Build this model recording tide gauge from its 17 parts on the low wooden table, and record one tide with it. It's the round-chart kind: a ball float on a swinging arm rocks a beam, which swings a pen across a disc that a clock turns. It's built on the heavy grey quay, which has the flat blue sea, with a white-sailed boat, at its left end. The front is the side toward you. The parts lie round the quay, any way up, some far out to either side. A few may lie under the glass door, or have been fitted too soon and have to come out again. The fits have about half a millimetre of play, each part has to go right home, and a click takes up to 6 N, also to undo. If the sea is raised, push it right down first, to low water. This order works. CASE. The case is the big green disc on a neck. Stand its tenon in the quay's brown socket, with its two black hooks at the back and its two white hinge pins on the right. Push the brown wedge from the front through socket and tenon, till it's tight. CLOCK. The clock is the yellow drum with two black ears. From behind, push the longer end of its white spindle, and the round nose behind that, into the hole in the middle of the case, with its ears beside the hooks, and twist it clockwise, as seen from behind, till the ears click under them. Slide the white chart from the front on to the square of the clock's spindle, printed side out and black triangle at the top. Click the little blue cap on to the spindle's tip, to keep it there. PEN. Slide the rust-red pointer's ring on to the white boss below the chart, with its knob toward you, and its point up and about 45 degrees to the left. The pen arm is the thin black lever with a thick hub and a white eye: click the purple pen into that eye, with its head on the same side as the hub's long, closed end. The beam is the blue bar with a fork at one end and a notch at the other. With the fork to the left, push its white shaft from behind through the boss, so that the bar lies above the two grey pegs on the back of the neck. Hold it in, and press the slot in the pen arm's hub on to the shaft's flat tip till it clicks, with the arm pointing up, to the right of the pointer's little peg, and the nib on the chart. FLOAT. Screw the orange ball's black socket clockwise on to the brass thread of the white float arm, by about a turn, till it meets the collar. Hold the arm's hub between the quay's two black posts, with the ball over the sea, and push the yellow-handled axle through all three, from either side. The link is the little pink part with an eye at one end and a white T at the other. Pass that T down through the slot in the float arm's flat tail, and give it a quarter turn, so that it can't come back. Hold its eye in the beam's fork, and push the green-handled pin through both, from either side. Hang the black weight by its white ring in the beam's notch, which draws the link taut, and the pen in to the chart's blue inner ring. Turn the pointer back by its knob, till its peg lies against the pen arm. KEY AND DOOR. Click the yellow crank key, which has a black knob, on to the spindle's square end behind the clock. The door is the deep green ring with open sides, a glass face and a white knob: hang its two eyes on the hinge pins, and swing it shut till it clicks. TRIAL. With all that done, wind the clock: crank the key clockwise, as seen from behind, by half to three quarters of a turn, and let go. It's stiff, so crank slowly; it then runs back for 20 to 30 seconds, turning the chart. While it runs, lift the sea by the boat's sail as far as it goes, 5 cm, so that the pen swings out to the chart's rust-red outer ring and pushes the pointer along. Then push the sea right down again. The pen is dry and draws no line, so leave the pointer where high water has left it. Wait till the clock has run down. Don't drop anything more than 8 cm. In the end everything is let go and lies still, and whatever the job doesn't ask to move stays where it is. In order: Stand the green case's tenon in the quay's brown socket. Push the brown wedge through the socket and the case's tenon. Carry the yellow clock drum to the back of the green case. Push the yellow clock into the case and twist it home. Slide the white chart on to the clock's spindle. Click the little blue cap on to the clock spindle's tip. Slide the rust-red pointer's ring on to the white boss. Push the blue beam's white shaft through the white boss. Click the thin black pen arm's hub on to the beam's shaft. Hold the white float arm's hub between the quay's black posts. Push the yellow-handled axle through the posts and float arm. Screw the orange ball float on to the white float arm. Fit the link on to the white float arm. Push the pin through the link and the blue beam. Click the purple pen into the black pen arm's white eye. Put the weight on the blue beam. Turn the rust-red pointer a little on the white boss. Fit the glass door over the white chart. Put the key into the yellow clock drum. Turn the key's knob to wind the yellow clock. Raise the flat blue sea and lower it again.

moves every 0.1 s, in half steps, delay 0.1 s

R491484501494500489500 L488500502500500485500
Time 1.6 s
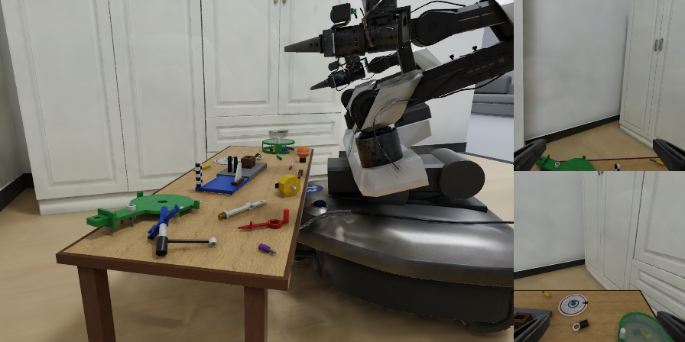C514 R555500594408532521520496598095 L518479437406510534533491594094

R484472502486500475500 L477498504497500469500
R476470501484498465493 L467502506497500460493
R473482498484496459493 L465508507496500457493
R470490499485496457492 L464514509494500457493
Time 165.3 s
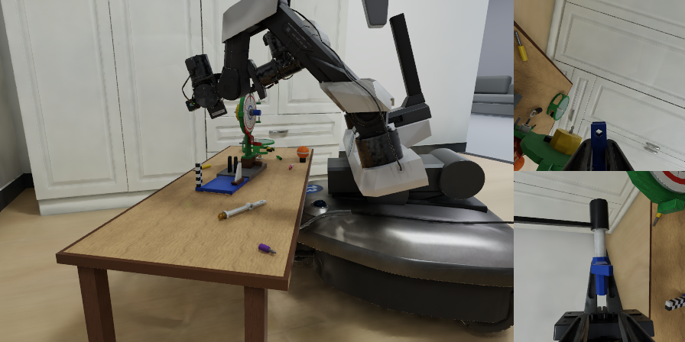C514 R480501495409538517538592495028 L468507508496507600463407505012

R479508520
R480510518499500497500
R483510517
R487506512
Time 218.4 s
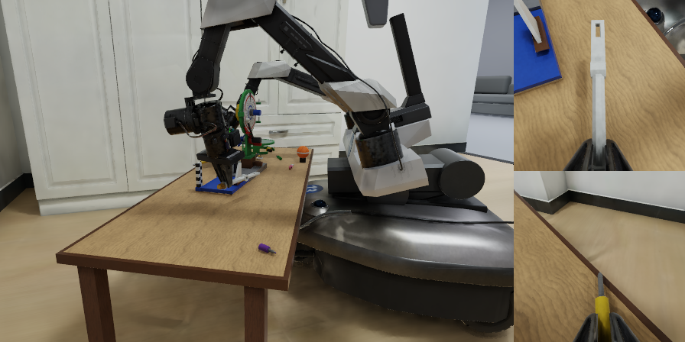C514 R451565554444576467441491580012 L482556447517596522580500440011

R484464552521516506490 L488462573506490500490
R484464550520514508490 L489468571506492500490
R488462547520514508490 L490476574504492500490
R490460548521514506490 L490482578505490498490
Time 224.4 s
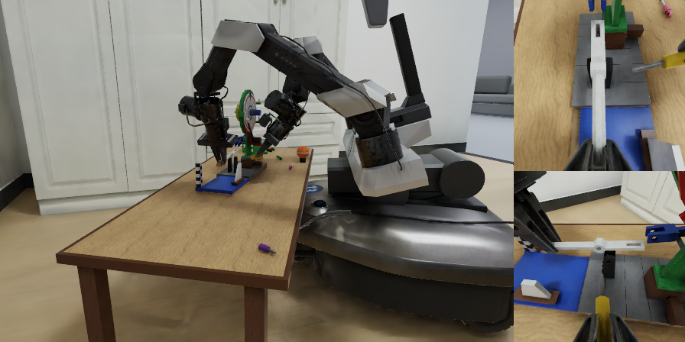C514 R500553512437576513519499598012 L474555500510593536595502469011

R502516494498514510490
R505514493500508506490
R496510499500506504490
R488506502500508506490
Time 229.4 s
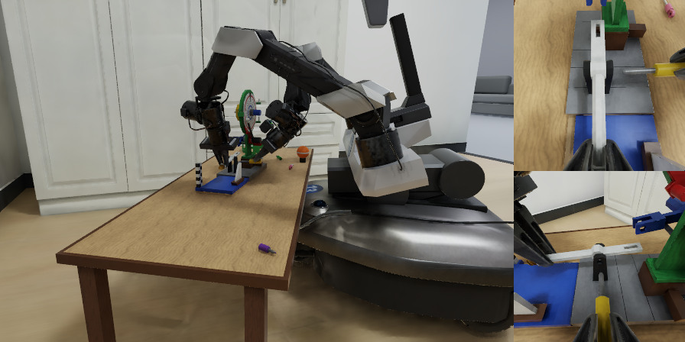C514 R499556513433571522532501595012 L475558503513593535595499469011

L499502502
hold
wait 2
R501496498503500503490
R499492497503498508490
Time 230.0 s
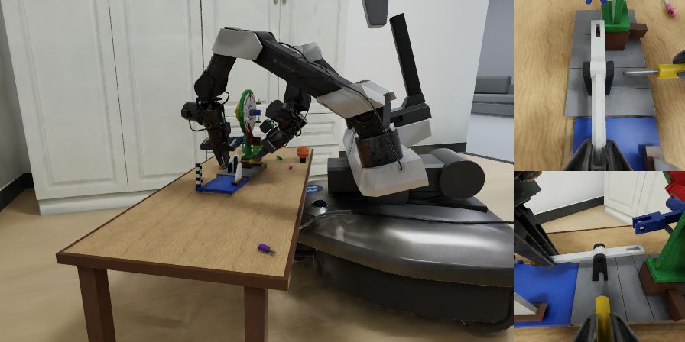C514 R499556513432570522532500595012 L475559504513593535595499469011

R496494500501498507490
R494498504503500503490
R496500505
hold
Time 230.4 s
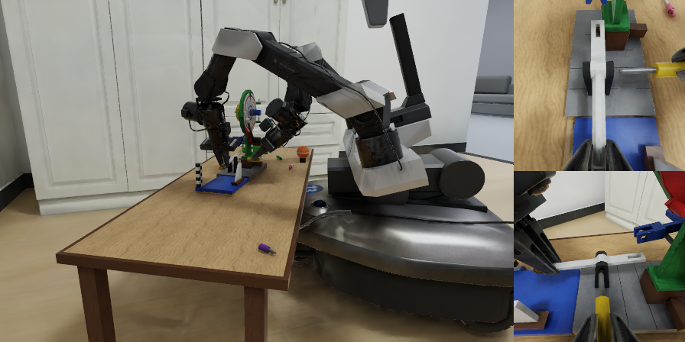C514 R497555513429567523531501595012 L475559504513593535595499469011

hold
R501502503
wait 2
R499502502
R497502503
R497502503
hold
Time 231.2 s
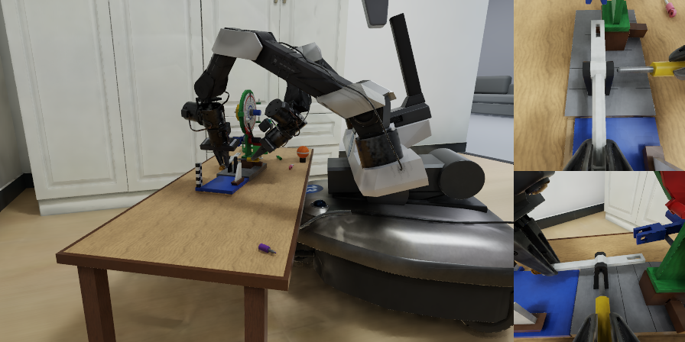C514 R497555514430567523531500595012 L475559504513593535595499469011

hold
hold
R496500500
R493500501
R490500503
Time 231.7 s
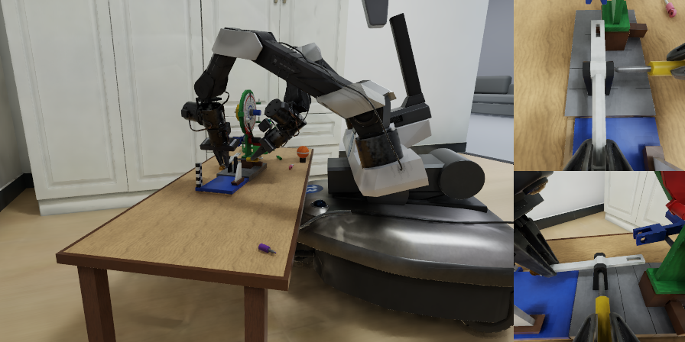C514 R496555514430567524531499595012 L475559504513593535595499469011

R489498500
R488498502
R490500503
R492500503
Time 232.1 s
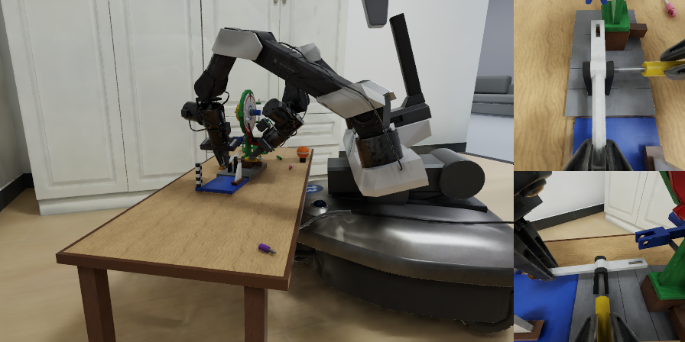C514 R495555514429567524531499595012 L475559504513593535595499469011

R496500500
hold
hold
hold
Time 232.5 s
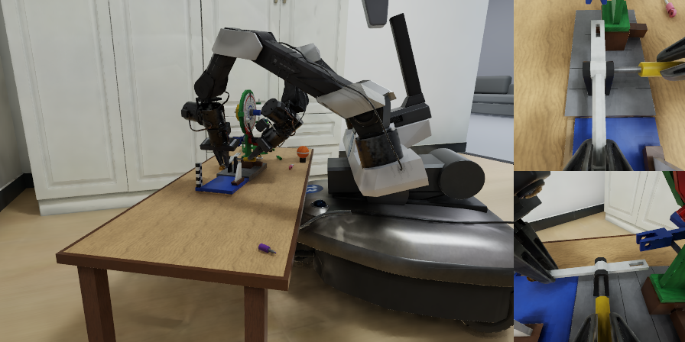C514 R494555514429567523531500595012 L475559504513593535595499469011

L500500500499500502509
hold
hold
hold
hold
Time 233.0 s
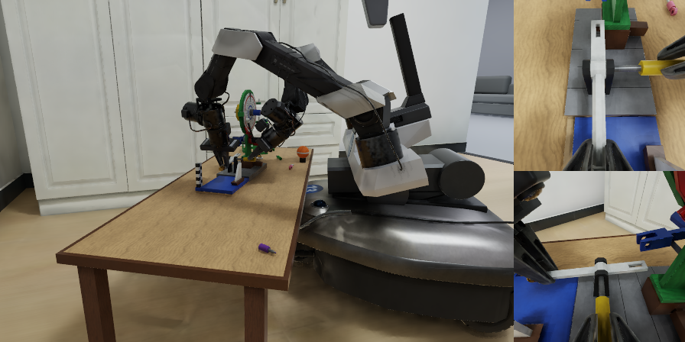C514 R494555514429567524531500595012 L475559503512593535595499469011

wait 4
R495498502
R488498504
R488500504
R492500503
R495500502
hold
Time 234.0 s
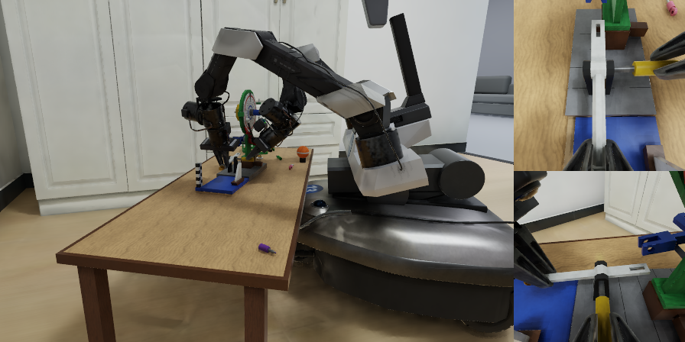C514 R492555515430567524531499595012 L475559503512593535595499469011

hold
R495498502
R488498504
R488500504
R492500503
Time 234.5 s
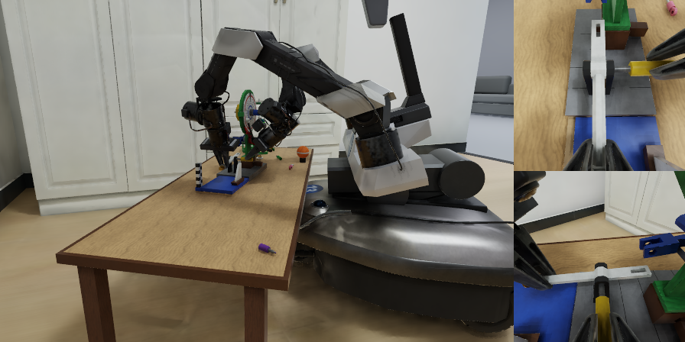C514 R491555515430567524531499595012 L475559503512593535595499469011

hold
hold
hold
R495500502
R490500504
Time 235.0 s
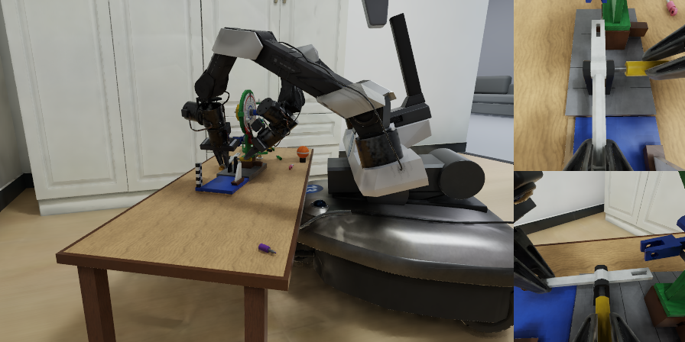C514 R491555515430567524531499595012 L475559503512593535595499469011

R490500504
R494500504
R495500502
R495500502
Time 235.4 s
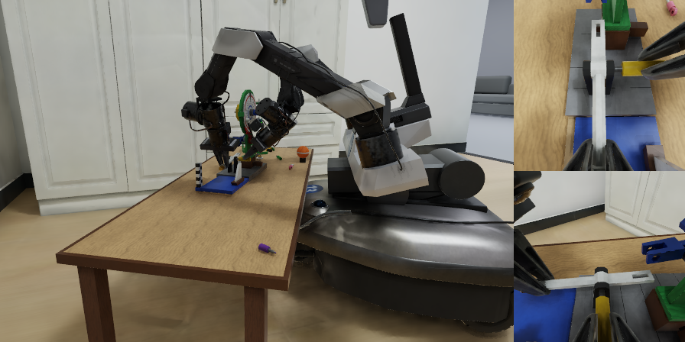C514 R490555516430567523531499595012 L475559503512593535595499469011

R495500502
R495500502
R495500502
R495498502
R495498502
R495500502
R497500503
R497500503
R495500502
R497500501
R492500503
R487500506
R483500506
R480500507
R492500503
R495500502
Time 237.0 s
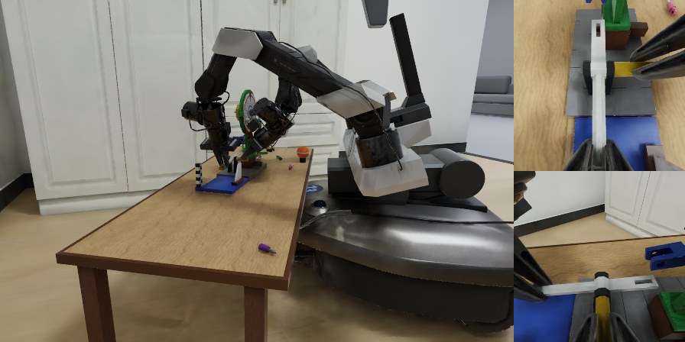C514 R488555516430567523531499595012 L475559503512593535595499469011

R495500502
R495498502
R495498502
R495498502
R495500502
R495500502
R495500502
R495498502
R495498502
R495498502
R495500502
R495500502 L500506500512500496500
R495500502 L500512500522500494500
R495498502 L499514502525500493500
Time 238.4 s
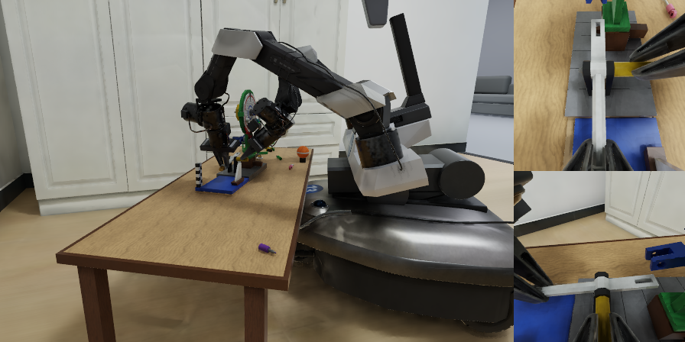C514 R488555516430567523531499595012 L475560504513591539595499469011

R495498502 L500514500523500492500
R495498502 L502512501516500493500
R495500502 L502512501516500493500
R495500502 L501514503519500495500
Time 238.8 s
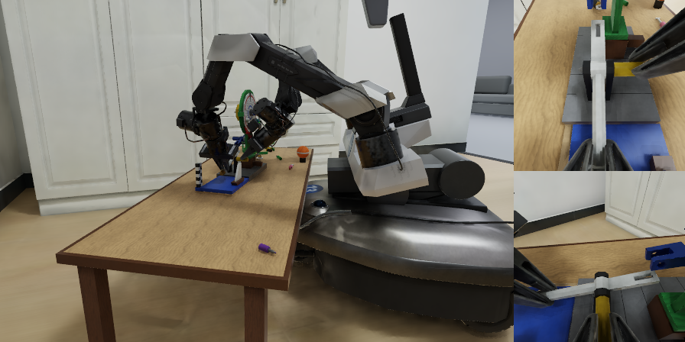C514 R488555516430567523531499595012 L475562504518584551595499469011

R495498502 L499510502517500496500
R495498502 L498506499507500499500
R495498502
R495500502
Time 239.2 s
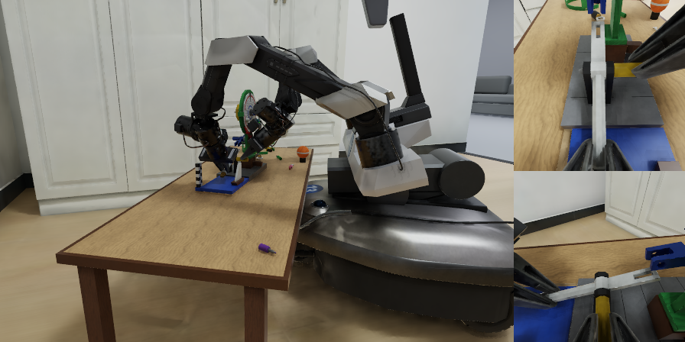C514 R488555516430567523531499595012 L476563505519579558595500469011

R495500502
R495500502
R495498502
R495498502
R495498502
R495500502
R495500502
R495498502
R495498502
R495498502
R500498500 L500500500500500500490
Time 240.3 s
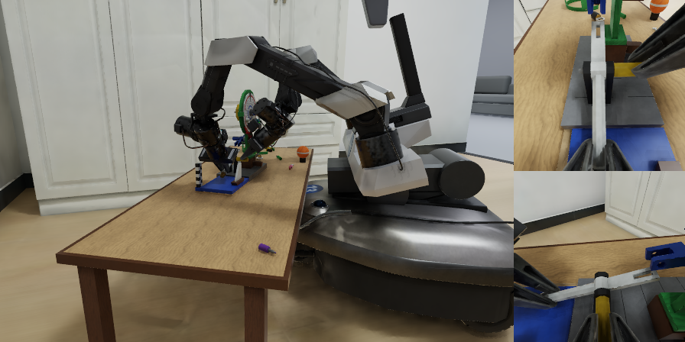C514 R488555516430567523531499595012 L476563505520579559595500469011

R505498498502498501490 L500498500
R505498498502498501514 L500498500500500500514
R505500498500500500509 L500500500500500500510
R505500498500500500506 L499498502500500500507
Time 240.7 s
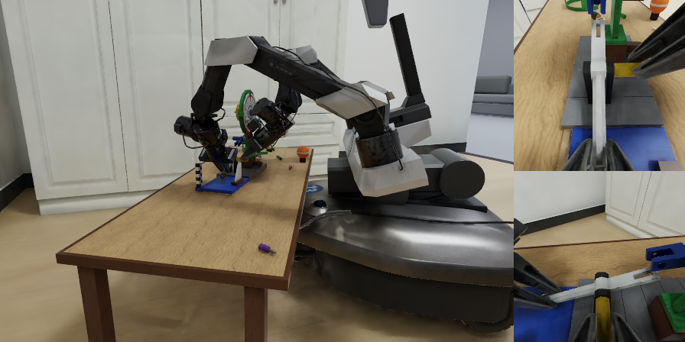C514 R488555516429567523530499595017 L475563505519579559595500469017

R508502497
R510502496
R510502496
R510502497
R507502499
R512494496 L496478483
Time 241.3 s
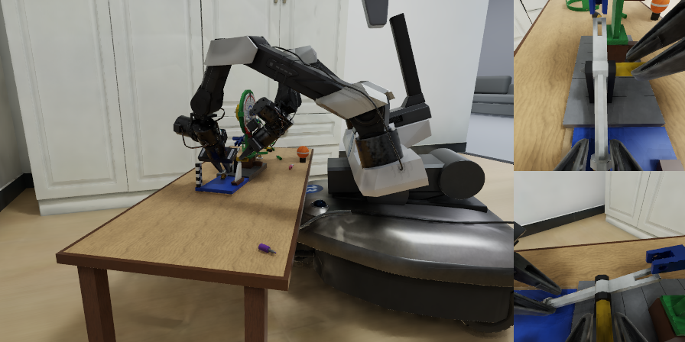C514 R487555516429567523531500595020 L475563505519579559595500469021

R517486494 L493456465
R519480495 L481438456
R519480495498502499500 L475432455
R522482500 L483456474
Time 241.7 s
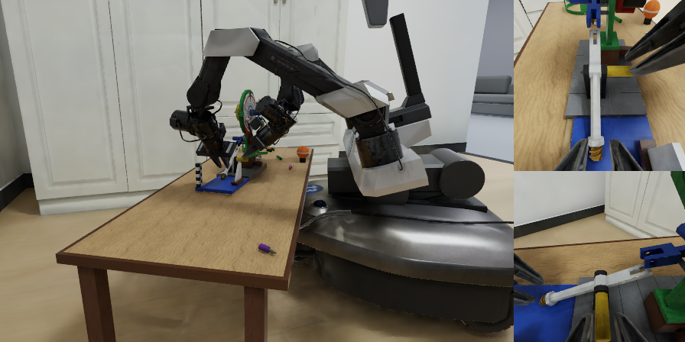C514 R490553516430567524531499595020 L475557499521579558595498468021

R523484503498504499500 L488478491
R524486510 L496494499
R523488511498506499500
R526490517498508499506
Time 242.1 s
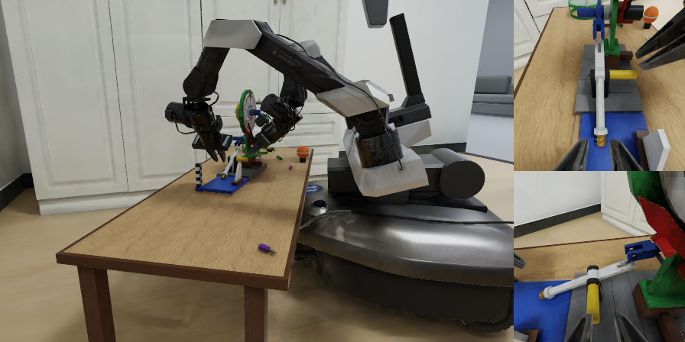C514 R495551517431568525534500594020 L473552497519579558595500469021

R526492517499508497506
R528494522497508497508
R527494524497510497505
R530496527497512497506
